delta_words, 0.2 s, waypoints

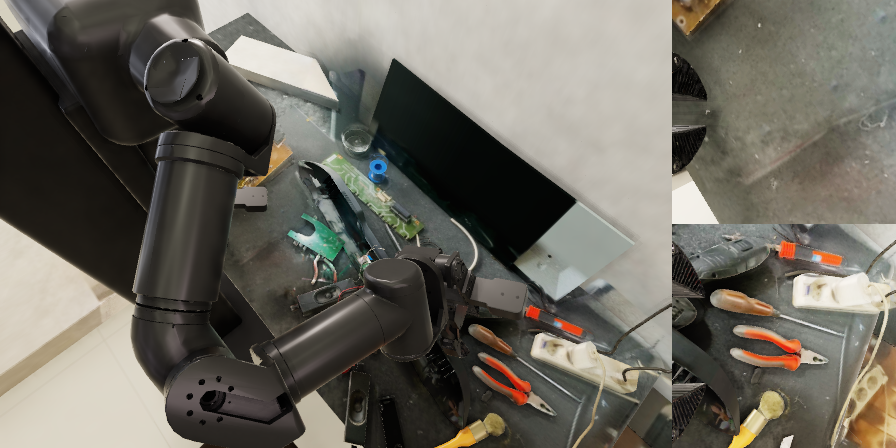R 247 775 174, 46 87 -19, -39 0 -92, 69. L -286 926 437, -7 100 -1, 12 0 -99, 20. Camera 957, 0 89 46, 100 0 0

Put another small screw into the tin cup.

R right 1 tipaway 0 open 1 L left 1 down 18 away 2 tipaway 0 close 5
